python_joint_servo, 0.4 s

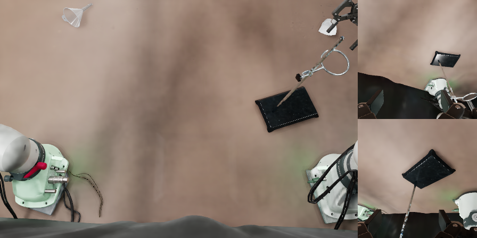R joints -1 3 -7 -122 24 88 10, 388 -463 252, -51 48 -71, -51 -84 -21, 88. L joints -18 13 -24 -79 -26 88 -73, 392 54 478, -37 -37 -85, 56 -82 12, 88. Camera -152 21 1023, 32 2 -95, 4 -100 -1
right.servo_j([-0.011, 0.059, -0.116, -2.134, 0.424, 1.527, 0.175])
right.gripper.move(0.088)
left.servo_j([-0.314, 0.226, -0.420, -1.383, -0.451, 1.542, -1.282])
left.gripper.move(0.088)

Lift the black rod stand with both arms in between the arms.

right.servo_j([-0.046, 0.125, -0.144, -2.292, 0.579, 1.522, 0.212])
left.servo_j([-0.446, 0.326, -0.482, -1.346, -0.566, 1.764, -1.579])
